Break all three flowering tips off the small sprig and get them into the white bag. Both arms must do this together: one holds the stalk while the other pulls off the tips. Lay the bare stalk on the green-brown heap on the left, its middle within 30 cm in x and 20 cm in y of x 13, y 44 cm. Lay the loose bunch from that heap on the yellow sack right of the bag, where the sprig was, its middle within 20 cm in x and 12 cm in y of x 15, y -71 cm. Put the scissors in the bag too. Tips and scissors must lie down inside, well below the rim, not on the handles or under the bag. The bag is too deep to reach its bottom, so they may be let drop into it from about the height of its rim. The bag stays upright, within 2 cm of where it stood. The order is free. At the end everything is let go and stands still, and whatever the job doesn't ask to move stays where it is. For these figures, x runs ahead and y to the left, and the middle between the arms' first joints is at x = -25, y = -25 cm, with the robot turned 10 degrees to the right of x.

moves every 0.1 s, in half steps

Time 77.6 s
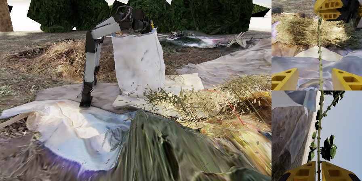C517 R534535711556505582486402515005 L512539743554533423416511446041

L498496502500500500460
L498496502500500500460
L498496502500500500485
L503496507
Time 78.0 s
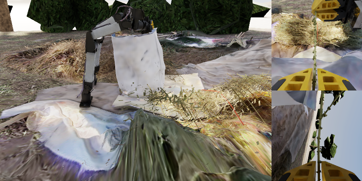C517 R534535711557505582486402515005 L511539742553533422416510447005

L503496507
L503496507
L503496507
L503496507
L503496507
L501496504
L502496502
L502496502
L501496504
L502496502
L502496502
L502496502
L502496502
L502496502
L502496502
L502496502
L502496502
L502496500
L502496500
L502496500
L502496502
L502496502
L502496500
L502496500
L502496500
L502496502
L502496502
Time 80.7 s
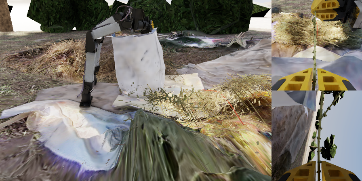C517 R534535711557505582486402515005 L511539742552534422415510448005

R500500500500502500523 L502496500
R500500500500502500523 L502496500
R500500500500502500516
hold
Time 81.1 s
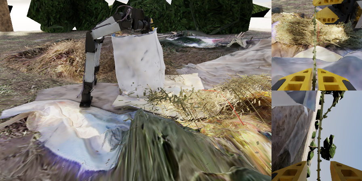C517 R533535711557504582485402516028 L512539742554533423416511447005

R502502498
R502502498
R488502476502502502510 L484492524
R473502455502502502510 L469484550
R476504461501500504505 L470482548
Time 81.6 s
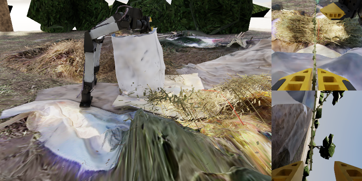C517 R531533707558503581483403516037 L512540746554535424417508445005

R465502490504494511511 L463470561497494495496
R457504515509486520511 L458466568493488495496
R445500523512484524505 L461472587492480501496
R456500519511486520500 L469480564494486501496
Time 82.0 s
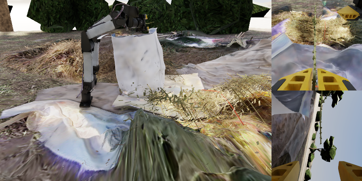C517 R523531708554504584486402513048 L508535757561532428422509438005

R457498535512486524513 L477488563491484503496
R461502552513482531513 L484500570493482507496
R458500568516480535506 L487498587490476509496
R467494549512486524500 L483494564491484505496
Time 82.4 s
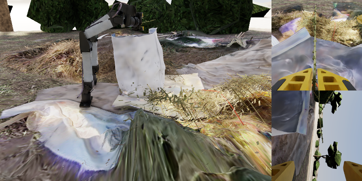C517 R516530716546504589496400507060 L508533770569531435430506428005

R459484550514486525513 L477496561491484505496
R454482555514484527513 L480500568491482505496
R448482568515482531507 L484500584489476506496
R465486549512488526500 L484500560491482505496
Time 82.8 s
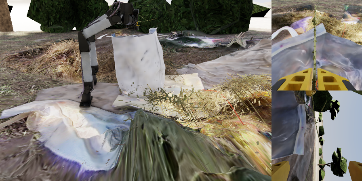C517 R507527725537503593504400502073 L507532782577530443440501420005

R466484547511490528513 L482502558489484502496
R463482552513488531513 L485504566489482502496
R454480565515486533506 L486506583489476504496
R470484546512492526500 L484504556491484503496
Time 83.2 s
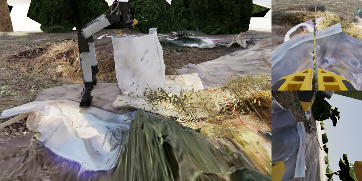C517 R499524735527501596515401497086 L506533795583529453452497413005

R488490522513498541500 L482506556491484503496
R507498507515504557500 L483506564489482502496
R511502506518504572500 L482508580489476502496
R513506506516504562500 L483508554491484503496
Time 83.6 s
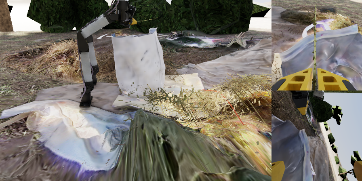C517 R496522736526500597536407491086 L506533807588529463464493407005

R515508507515504565500 L483512554491486503496
R515508507518502570500 L481514562491484503496
R515508507519502578500 L481518576489478504496
R515510507516502564500 L483514550491486503496
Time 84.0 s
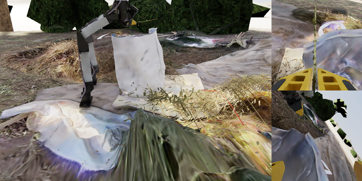C517 R495522736526500596561422484086 L504535819592530473475488404005

R515510507515502567500 L483518550491486503496
R515510507518502572500 L482522558491484503496
R515510507521502581500 L479528574491480505496
R517510507515502565500 L483522550493488503496
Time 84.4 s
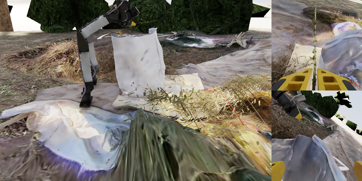C517 R494522737526500597581445478086 L503538831594531483487484402005

R517512507515502567500 L482524548493488503496
R517512507516502572500 L482530556491486505496
R517512507519502578500 L482538572491482507496
R519512507515502565500 L485530550493488503496
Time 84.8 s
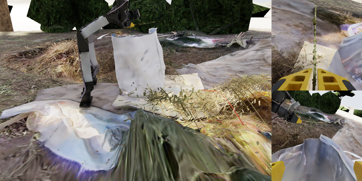C517 R493522737526500597593473475086 L500541841594532492498481402005

R519512507517502568500 L487534553491490505496
R519512507518502572500 L488542561489488506496
R519512507521502581500 L485548575488484508496
R519514507515502565500 L491546555489488506496
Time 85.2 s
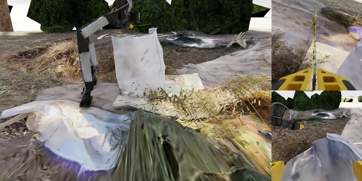C517 R492521737526500597596504474086 L498545852594534499507478403005

R519516507515502567500 L489546555491488507496
R519516507516502572500 L486546560491488507496
R519516507519502580500 L481550576489484506496
R519516507515502565500 L488546557491490507496
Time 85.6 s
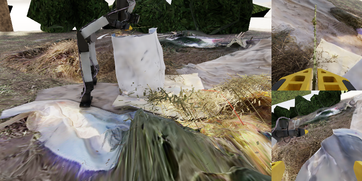C517 R491520737526500597591534476086 L495550862593537507517475405005

R519516507517502568500 L485548554489490506496
R519516507518502574500 L482548558491488505496
R519518507518500582500 L476554571489486506496
R519518507515500567500 L483548554491490505496
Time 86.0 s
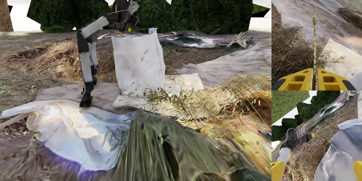C517 R491518737526500597577561480086 L492555873591540513526472407005

R519518507515502567500 L483550554491490505496
R521518508516502574500 L478550557491490505496
R519518507519500580500 L472556570489486506496
R519518507515500565500 L479550553491490507496
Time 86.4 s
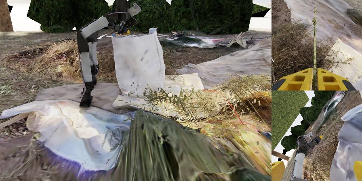C517 R491517737526500597555583486086 L489561883589543518534469411005

R519518507510502546500 L479548551493490505496
R521520508505502529500 L474548554495490505496
R521520508501502518500 L468558570493486507496
R521520508500502514500 L476554555493490505496
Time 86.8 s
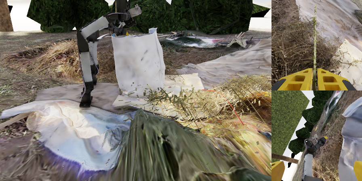C517 R491517737526499597545589489086 L485567892586545523540467415005

R521520508500502512500 L474550554495490505496
R521520508500502512500 L470550556495488505496
R521520508500502510500 L464558569493484507496
R521520508500502510500 L472550554493488505496
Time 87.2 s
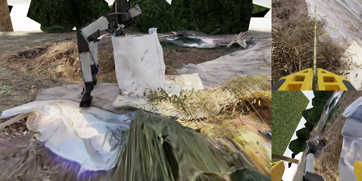C517 R491517737526499597545589489086 L481573901583548527547465419005

R521520508498502510500 L471548552495488505496
R521522508498502510500 L468546555495488505496
R519522507498502510500 L460554566493486505496
R519520507498502510500 L469544553495488505496
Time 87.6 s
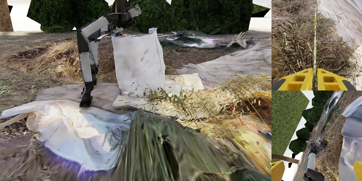C517 R491517737526500597544589489086 L477582910580552530554462425005

R519520507498502510500 L469538551499488504496
R519518507499502508500 L469530553501488504496
R519518507499502508500 L461542562497486506496
R519518507499502508500 L469538551497490504496
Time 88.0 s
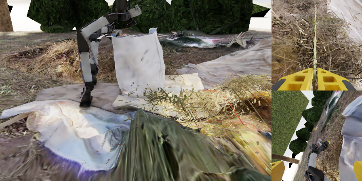C517 R491517737526500597543589489086 L472589918576556534560461430005

R519518507499502508500 L469540550497490504496
R519518507499502508500 L469538551499490504496
R519518507499502508500 L464546559497486506496
R519518507499502508500 L470538546497488506496
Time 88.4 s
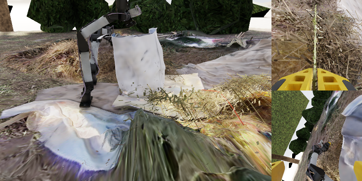C517 R492517738526500597543590489086 L468597926572559536565460435005

R519516505499502506500 L473544542497490506496
R516514503 L477544541497490506496
R510510502 L475550540495490505496
R506506501 L476550536493490505496
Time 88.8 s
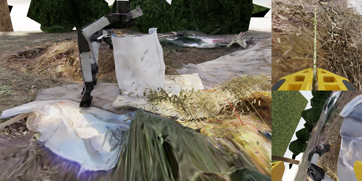C517 R493518738526501596542590488086 L466606931569563536569460440005

R504506501 L481530527497492504496
R504506501 L485520518502494502496
R506506501 L490516512
R506506501 L491522507
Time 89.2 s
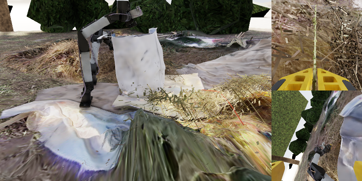C517 R493518738526501596542590488086 L465608934567563539571462441005

R504506501 L490534500
R504506501 L489544496492498501496
R504506501 L489544496492498501496
R504506501 L490546496492498501496
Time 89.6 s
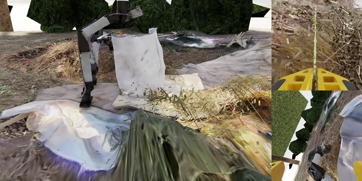C517 R493518738526501596541590488086 L465610935567563540571462440005

R504506501 L489548496492498501496
R504504501 L489544496492498501496
L489538496492498501496
L489532496494498501496
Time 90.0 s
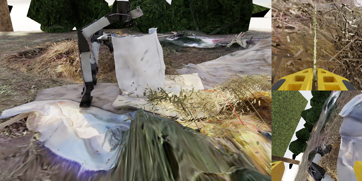C517 R493519738526501596541590488086 L465612935567563539571462441005

L489530496494498501496
L489530494494498501496
L489528494494498501496
L489528494494498501496
L491526494494498501496
L491526494494498501496
L491526494494498501496
L491526494494500501496
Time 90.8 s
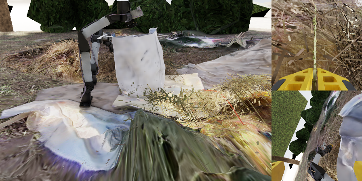C517 R494519738526501596541591488086 L464613935566564539572462441005

L491526494494500499496
L491522494
L493520495
L493516495
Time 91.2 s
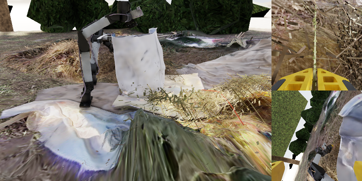C517 R494519738526501596541591488086 L464614935566564539572462442005

L495514495
L495514495
L495514495
L495516495
L495516495
L494510497
L496508497
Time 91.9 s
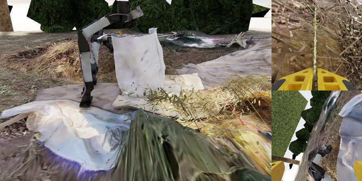C517 R494519738526501596541591488086 L463615935566565539572461442005

L498508498
L498508498
L498508498
L498508498
L498512498
L498520498
L499522496
L499526494
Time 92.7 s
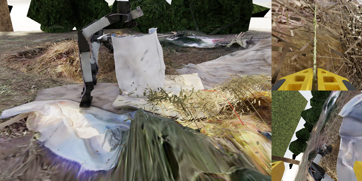C517 R494519738526501596541591488086 L463616935566564539572461442005

L499526496
L499524496
L499524496
L499524496
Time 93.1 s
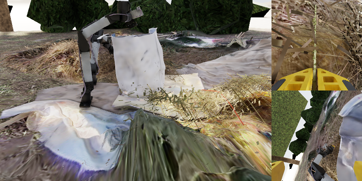C517 R494519738526501596541591488086 L463619935566564539572461442005

L499524496
L499524496
L499524496
L499524496
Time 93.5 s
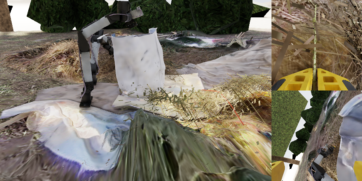C517 R494519738526501596541591488086 L463621935566564539572461442005

L499526496
L499528496
L499530496
L499534496
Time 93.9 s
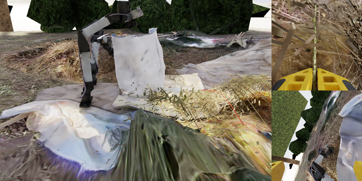C517 R494519738526501596541591488086 L463622935567563539571461441005

L500500500500500500496
hold
hold
hold
L500502500500500500540
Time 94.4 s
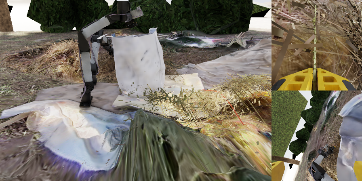C517 R494519738526501596541591488086 L463622935567562540571461441012

L500502500500500500540
L500502500500500500540
L500500500500500500528
L500502500500500500518
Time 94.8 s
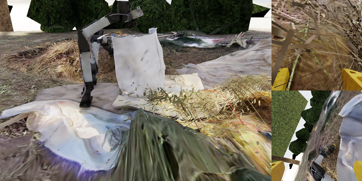C517 R494519738526501596541591488086 L463622935567562540571461441068

L500500500500500500505
hold
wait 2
L487484492
L474466485
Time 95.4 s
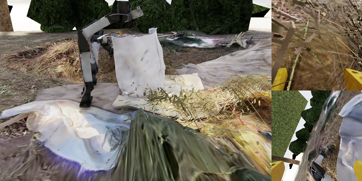C517 R494519738526501596541591488086 L463623934567563538571460442070

L456434474
L442398470508502499500
L467382454518494511500
L506368440533492522500
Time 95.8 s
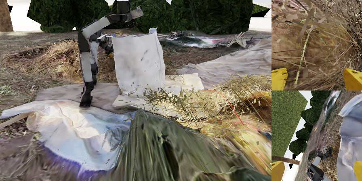C517 R494519738526501596541591488086 L454617929563568538575460447070

L535382425532490526500
L549420415522492524500
L542456420512488522500
L533476425510484522500
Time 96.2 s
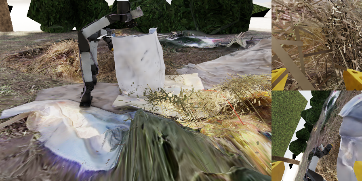C517 R494519738526501596541591488086 L463604916554569548579476444070

L531472424512484522500
L530462422515484521500
L526458421515484519500
L522462421515484517500
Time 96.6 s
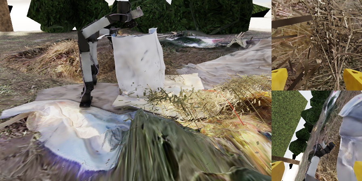C517 R494519738526501596541591488086 L471600903545572553583488445070

L517468426516484515500
L505476446512484510500
L500480455513486508496
L497484459511486508500
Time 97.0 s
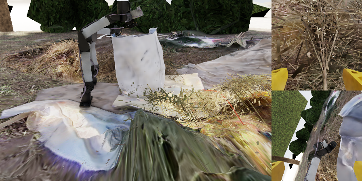C517 R494519738526501596541591488086 L474598894539571558586496449068

L501482456511490508500
L499478461509492506500
L496480467510492504500
L495482473510492504500
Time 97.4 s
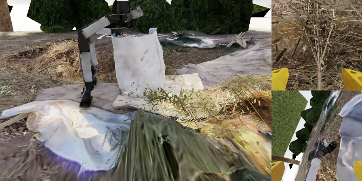C517 R494519738526501596541591488086 L476597889535571561587500450067

L496484473508494503500
L496484473508494501500
L496484473508496501500
L495482473506496501500
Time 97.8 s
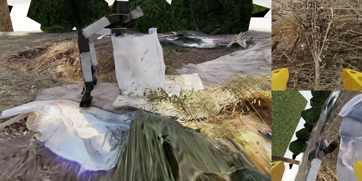C517 R494519738526501596541591488086 L477597887533570563587503452067

L494482479506496501500
L493484485506496499500
L494482489506498499500
L492484488
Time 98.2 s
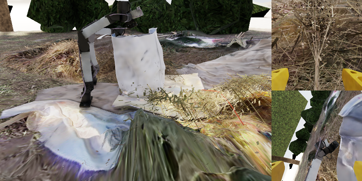C517 R494519738526501596541591488086 L477597886531570564588504453067

L494484489
L494484487
L494484487
L494484487
L496484487
L496484487
L495486491
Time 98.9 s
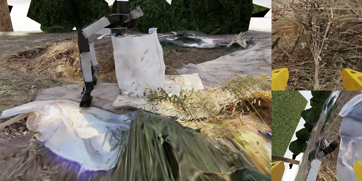C517 R494519738526501596541591488086 L477596885531570564588504452067

L495490493
L497490493
L497492493
L497492493
L497492493
L497492493
L497492493
L497492493
L497494495
